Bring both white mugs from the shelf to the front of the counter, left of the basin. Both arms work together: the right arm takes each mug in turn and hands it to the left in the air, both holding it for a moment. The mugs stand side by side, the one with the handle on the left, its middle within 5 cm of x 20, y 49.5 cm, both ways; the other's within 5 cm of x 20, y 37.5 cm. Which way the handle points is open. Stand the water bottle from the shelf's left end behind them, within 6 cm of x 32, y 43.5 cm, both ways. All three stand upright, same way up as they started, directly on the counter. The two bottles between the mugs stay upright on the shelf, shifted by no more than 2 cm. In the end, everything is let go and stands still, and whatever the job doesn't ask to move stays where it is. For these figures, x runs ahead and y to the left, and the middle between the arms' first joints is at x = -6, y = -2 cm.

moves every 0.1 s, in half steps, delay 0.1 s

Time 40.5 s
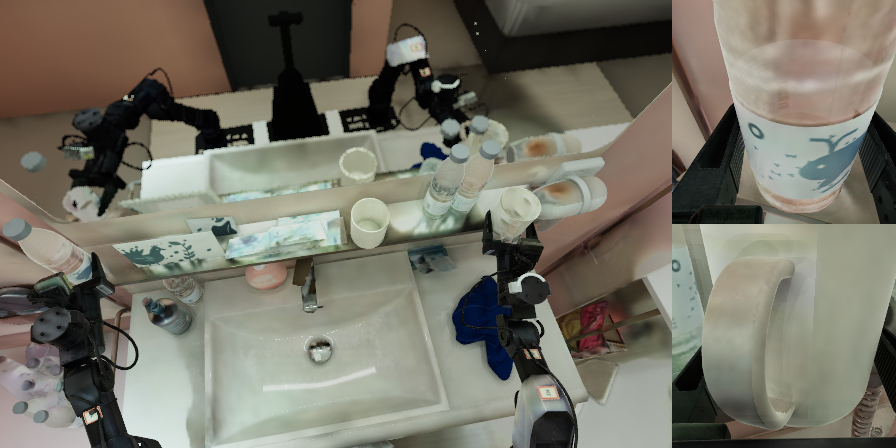C562 R594686353511485598599499489081 L366681326460509591591500541059

hold
L498506502
L498510504
L498508502
hold
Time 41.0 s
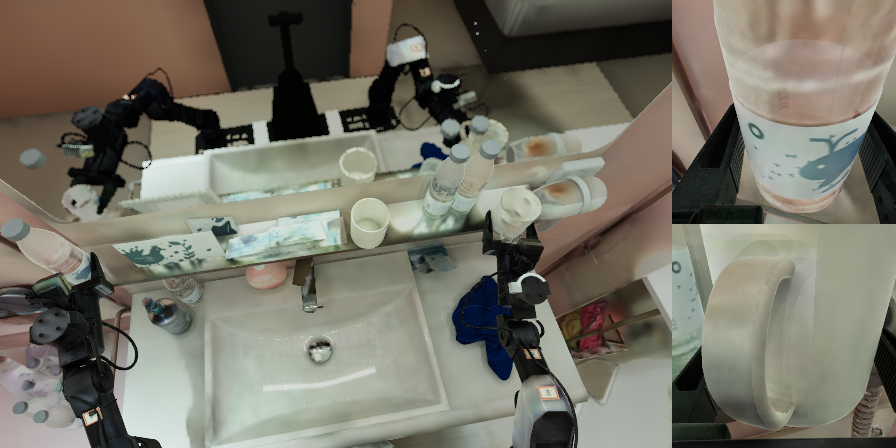C562 R594686353511484598599499489081 L366682326460509591591500541059

hold
L502494498
L502494498
L500494498
hold
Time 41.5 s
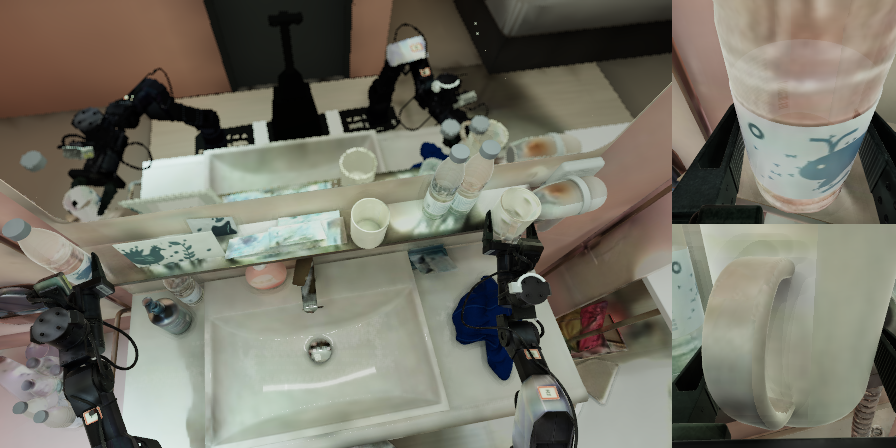C562 R594686353511484598599499489081 L366682326460509591591500541059

hold
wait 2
L500504502
R497498477 L503502490
R496498455 L509502479
R486494436500496500490 L517498462
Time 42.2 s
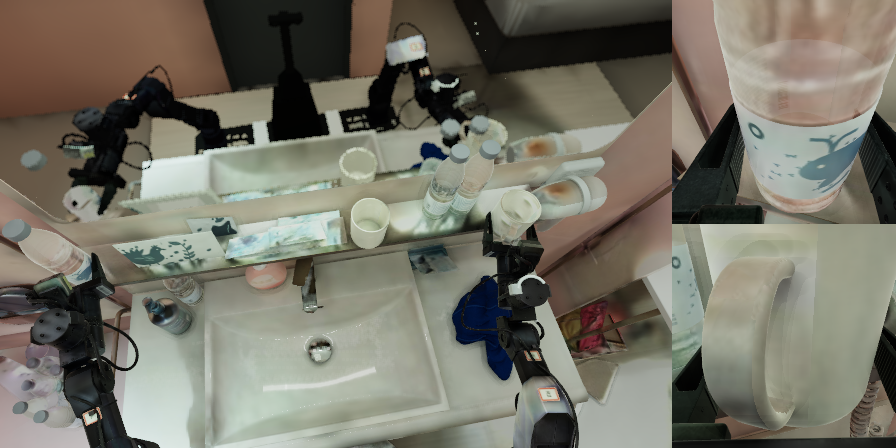C562 R594687350511486598599498489081 L367683325460510591591500541059

R477486425502494500490 L522490452
R461488427504488501490 L523490448
R448492433504482501490 L523494448
R436504448502478500490 L522500450
R433512457500476500490 L522502450
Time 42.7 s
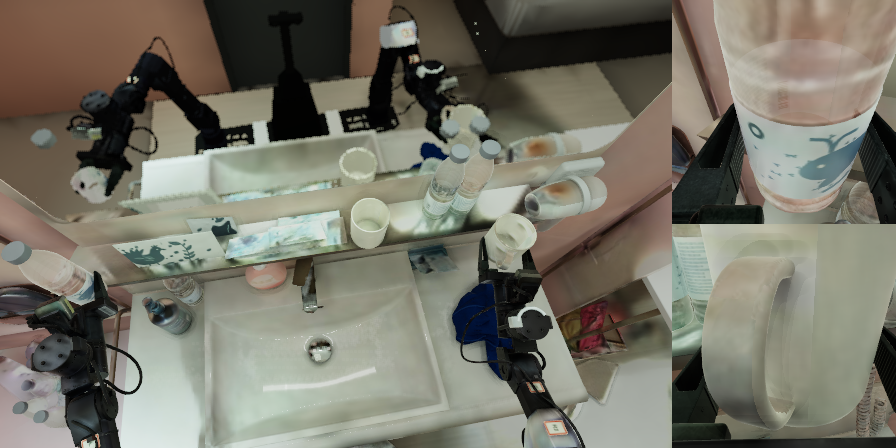C562 R585687336501484599600499499081 L372681313460509591591500540059

R430516465500474500490 L520504452
R430518467500472500490 L520508452500502500490
R430518467500472500490 L520520456500508500490
R430520467500474500490 L517530460500510500490
R430520467500474500490 L508542469500512500490
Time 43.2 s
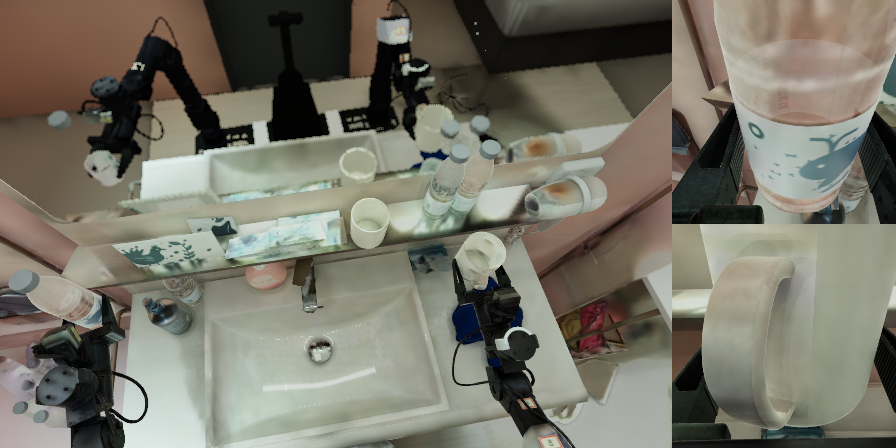C562 R569691328479484596598498521081 L378684303465508593593500536059

R429520469498474500490 L505550476498514500490
R429520469498474500490 L500556484498514500490
R430520467500474500490 L498558486498514500490
R430522467500474500490 L498556486498516500490
R429524469498474500490 L500556486498516500490
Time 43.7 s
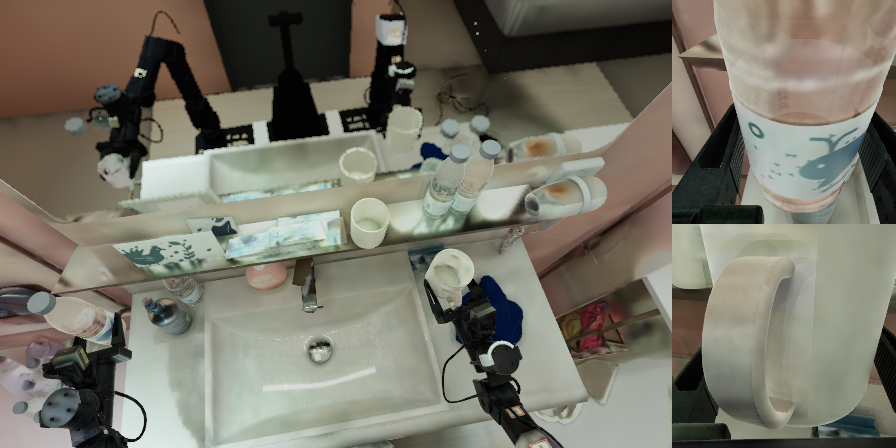C562 R552695320459483590591498541081 L380696299479509597598499521059

R427524469498472500490 L500554486500514502490
R427524469498472500490 L500554486500514500490
R429528471496474499490 L500556486498516500490
R429534475496474499490 L498556486498516500490
R427534475496474499490 L498560488498514500490
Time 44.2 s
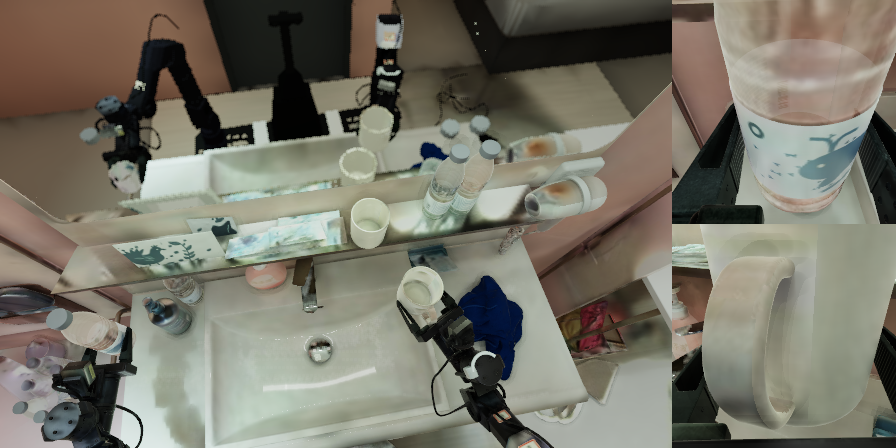C562 R536698311440482578580498561081 L381707295494507600600499506059

R427536475496474498490 L498564488496514499490
R425536472496472498490 L498564488496516498490
R427536473496472498490 L498562488498516498490
R427536475494474497490 L498562488498514498490
R427536475494474497490 L500564488496514498490
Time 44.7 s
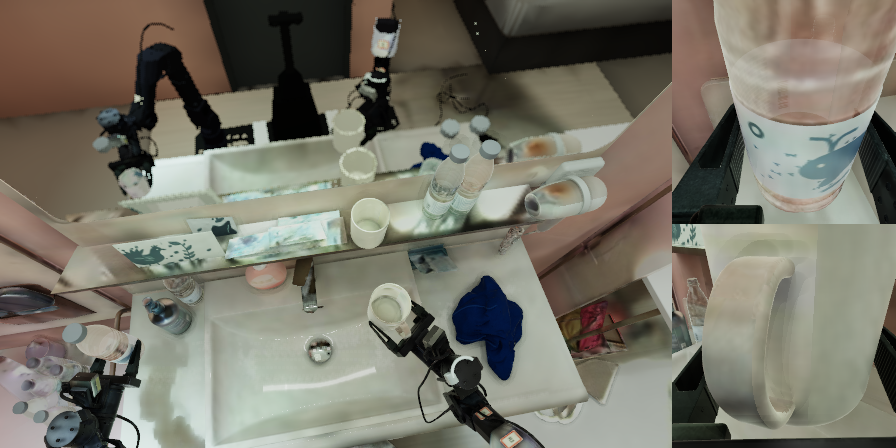C562 R520703304424482563564498576081 L382719292509507599600500491059

R425534472496472498490 L500564488496516499490
R427534473496474498490 L498564488496516498490
R427536473496474498490 L498564488496514498490
R425536472496474498490 L498564488496514498490
R425536472496474498490 L502564486496516498490
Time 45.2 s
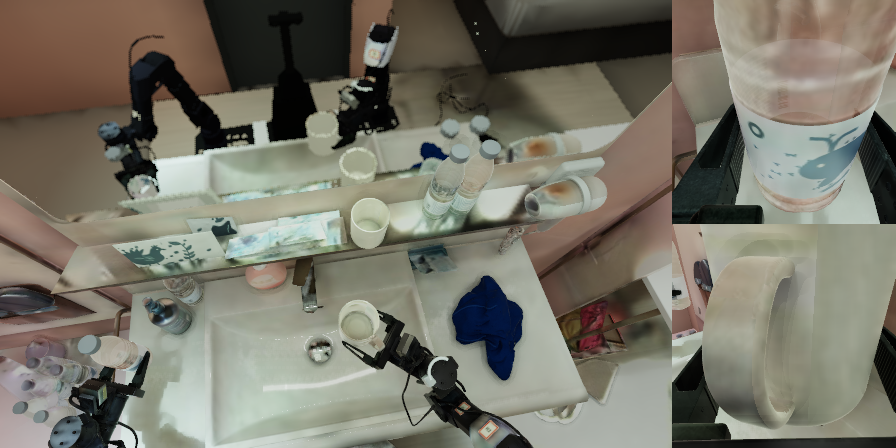C562 R504707296412483545546497589081 L383731289523507597597501476059

R425536472496472498490 L500564486496516498490
R425536472496472498490 L500564486495516495490
R427536473496474498490 L500566486495516495490
R425538472496474498490 L502564486495516495490
R425538470496474498490 L502564486495514495490
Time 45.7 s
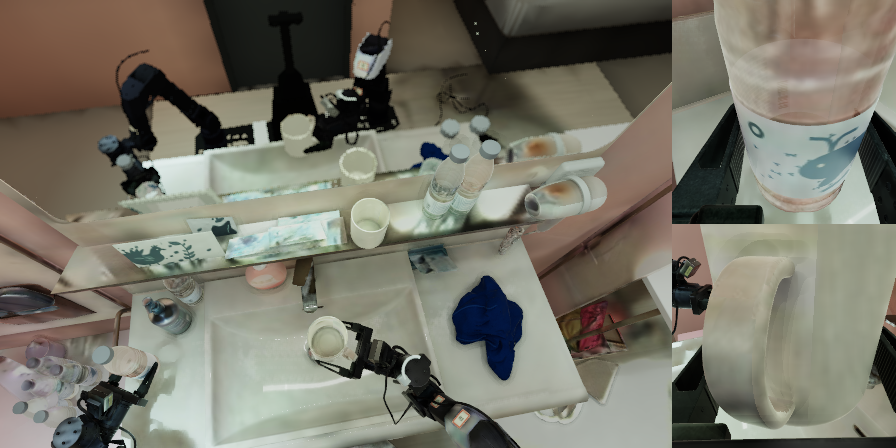C562 R488711288405482524525497597081 L384743286538508592592501462059

R425540470496474498490 L502564488497512496490
R425540470497474496490 L501566490497510494490
R431540473497476496490 L503564492495508493490
R440536478495480495490 L503556492495504495490
R450534484495484495490 L503544494495504495490
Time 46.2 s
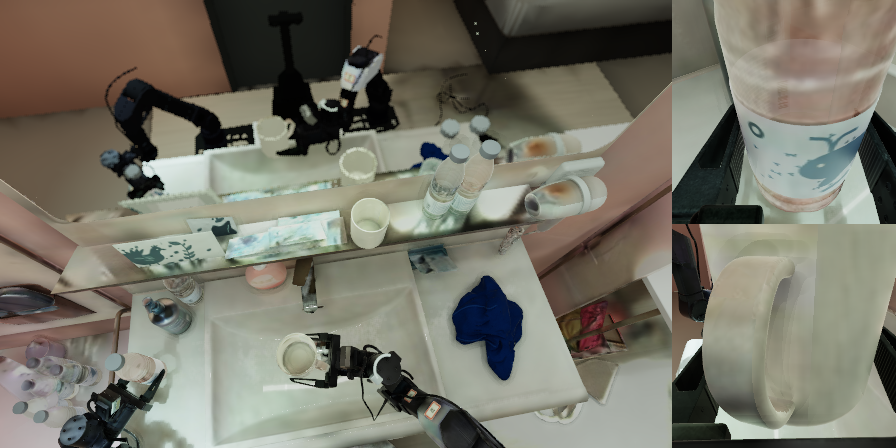C562 R473715281402482504505497600081 L383755284545508589589502455059

R469528492497490496490 L505530495497502494490
R473526493496492498490 L503526494495502493490
R475522493496492498490 L505528495
R473522489498490498490 L504528497495500493490
R477520491499492496490 L502524496497500494490
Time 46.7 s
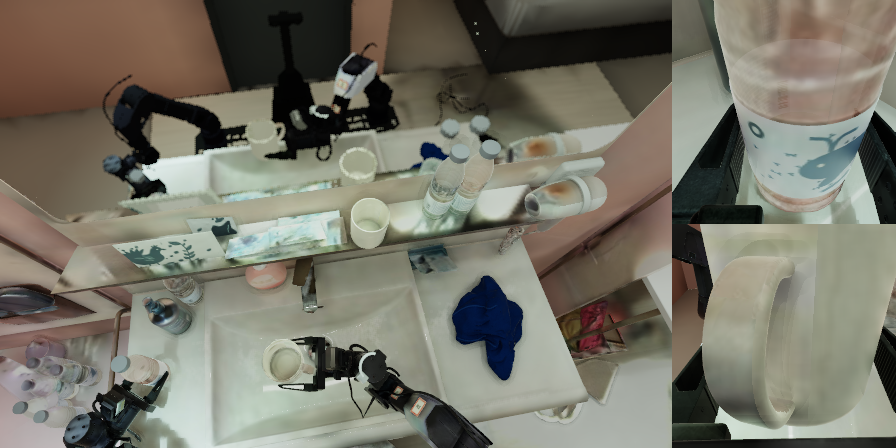C562 R467717278402482497497497600081 L384760284546508589589502454059

R479520493497494496490 L502524496495500493490
R481518494496494498490 L504524497495500493490
R481518494498494498490 L505524495497502494490
R481520494498494498490 L505524495497502496490
R486518496496496498490 L505520495495500493490
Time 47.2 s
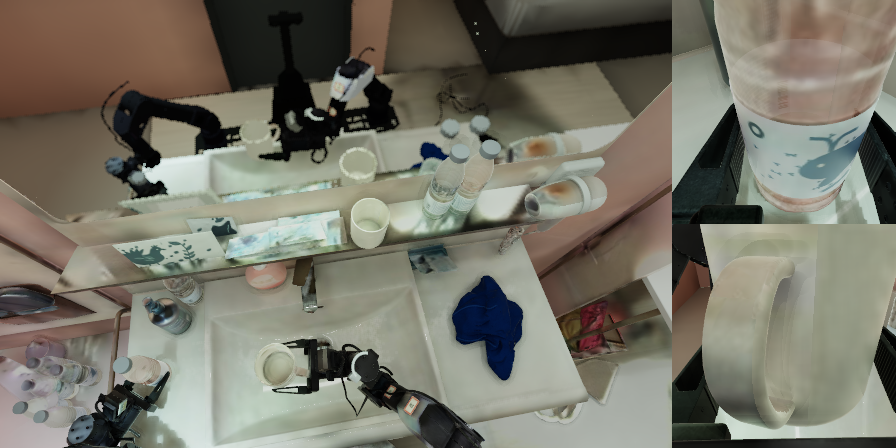C562 R464718277402482493493497600081 L383762284546507588589502454059

R492516497 L504514497495500493490
R494512499 L504512497495500493490
R496510499 L504512497495500495490
R496510499 L502512496495500495490
R496510499 L502508496497500496490
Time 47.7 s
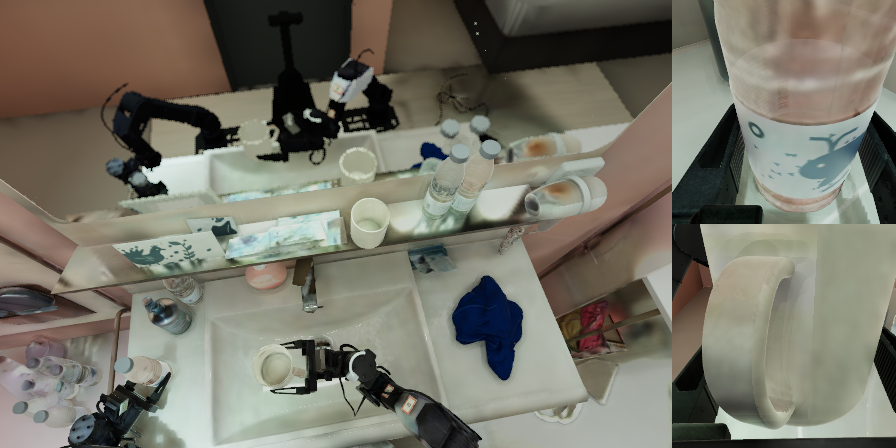C562 R463719276402483492492498600081 L384763284546508588589500454059

R496510499 L502506498
R498508500 L502506498
L502506498
L502506498
L502504498
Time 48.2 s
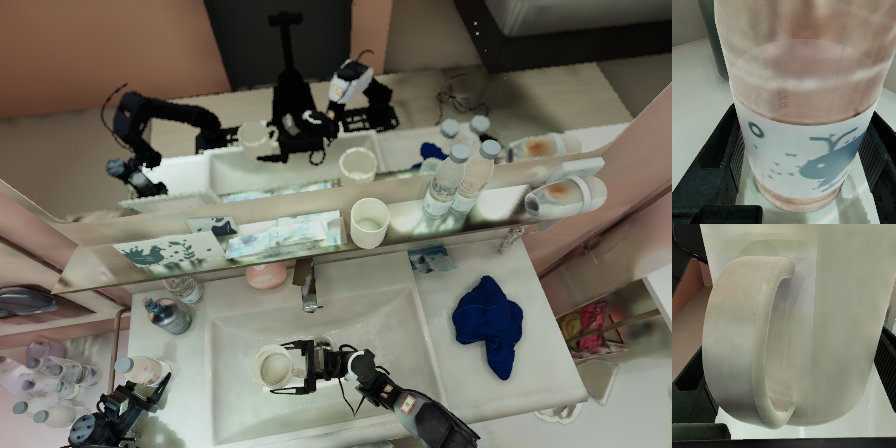C562 R463720276402483492492499600081 L384763284546508588589500454059

L502504498
L500504498
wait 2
L500502500498500498540
L500502500498500498540
L500502500500500500536
L500502502500500500516
L500502500
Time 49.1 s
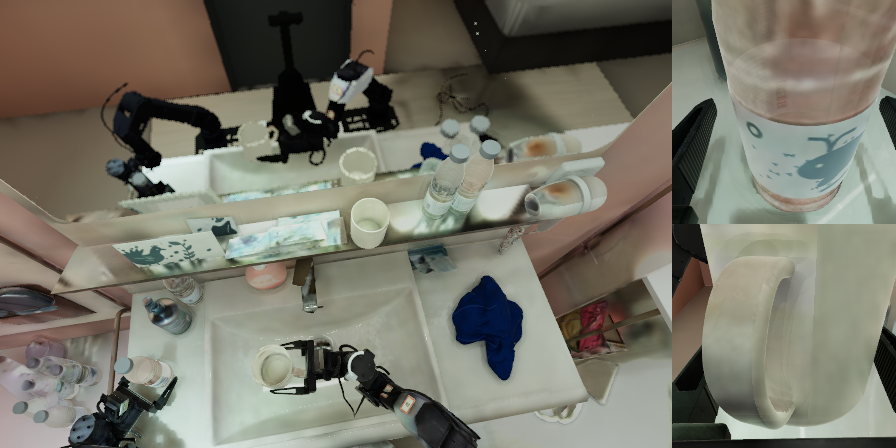C562 R463720276402484492492499600081 L384763283547508588588500453100

hold
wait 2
L495474477496488501500
L490448454491478505500
L489424444491478507500
L492422449489480505500
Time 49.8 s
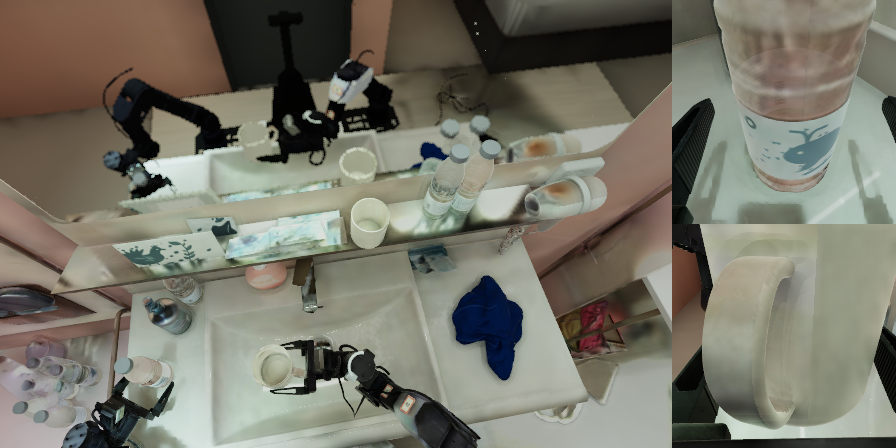C562 R463720276402484492492499600081 L383756277537513592593500463100

L497426461489484505500
L498426469491490505500
L501428478491494505500
L500430482491496505500
L504426486491498505500
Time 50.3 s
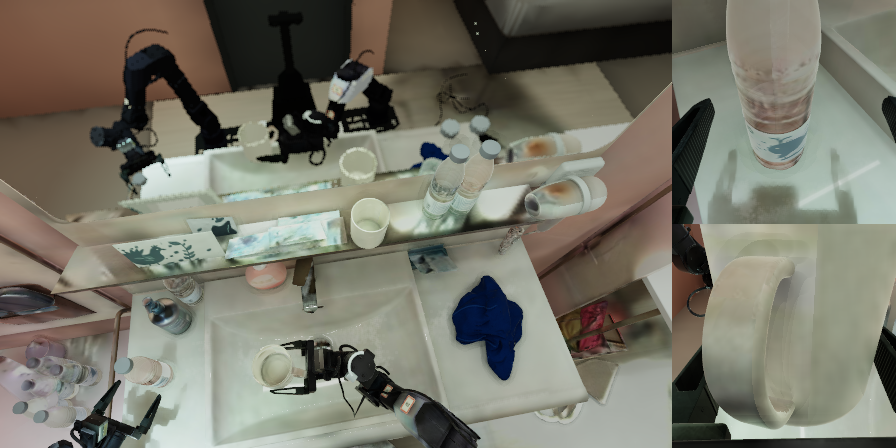C562 R463720276402484492492499600081 L383741269529523593595499470100

L504426486491498505500
L508422487491500507500
L510422487491500505500
L517420490489502505500
L525420491489506507500
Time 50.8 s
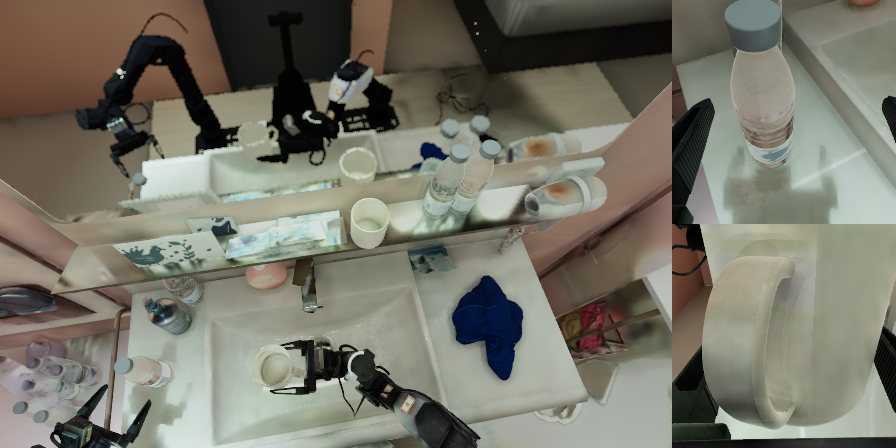C562 R463720276402484492492499600081 L386724266529533590595498470101

L541418493487510508500
L555418495487514508500
L564434500489518507500
L566452504489520507500
L542476503493514505500
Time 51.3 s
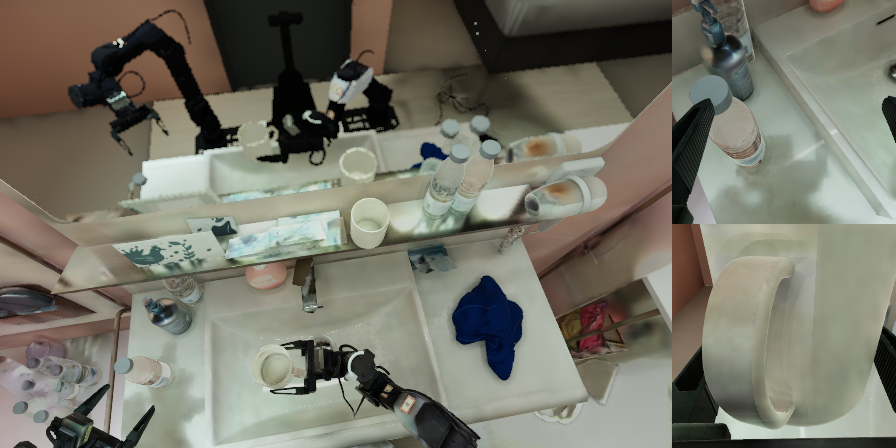C562 R463720276402484492492499600081 L399707264537544582591499459101

L544484506495514505500
L558488507493516505500
L573488511494522503500
L575492510493522505500
L575496510493522505500
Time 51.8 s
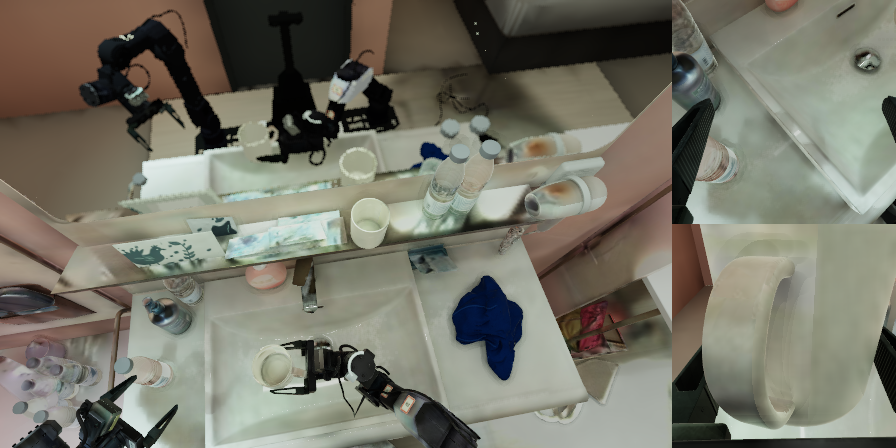C562 R463720276402484492492499600081 L413705266546551573585499447101

L577494510495524505500
L575494510495524505500
L575496510497522506500
L575496512495522505500
L575496510497524506500
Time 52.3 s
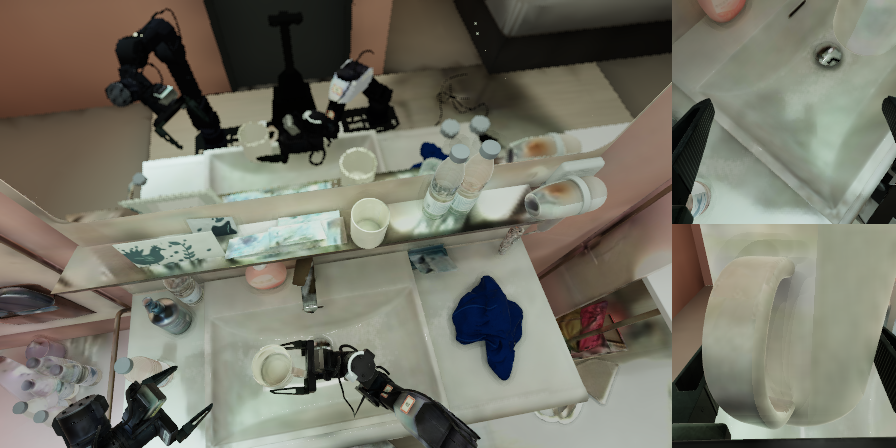C562 R463720276402484492492499600081 L431705268557556560573499432101

L575494512497524506500
L575498512495522507500
L547498508498514504500
L542498505498514502500
L541500507498512504500
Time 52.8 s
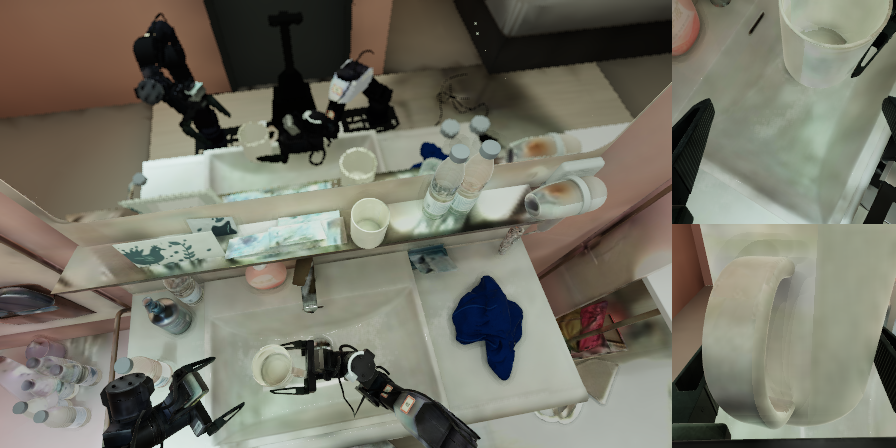C562 R463720276402484492492499600081 L446704270563560550562500422101

L545500508498514504500
L528498504498508502500
L522498505498506502500
L522500505499506504500
L524500505498508502500
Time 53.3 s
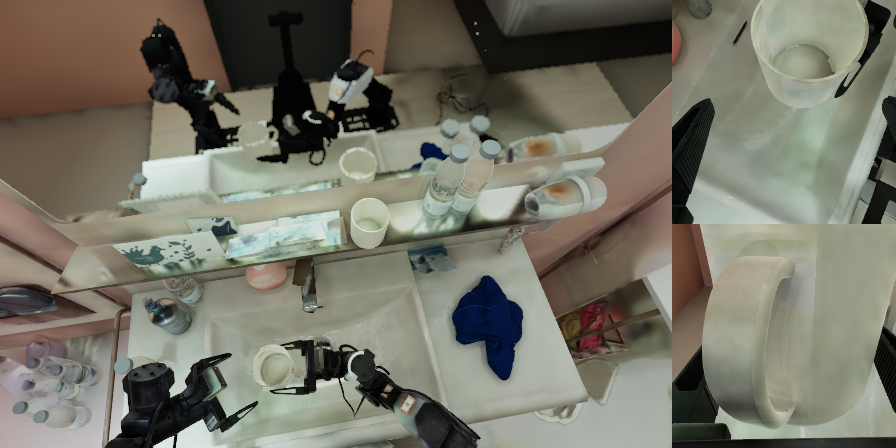C562 R463720276402484492492499600081 L453704271565563544556501417101

L520500503498506502500
L518500504
L516500502500504502500
L516498502500506502500
L516500504
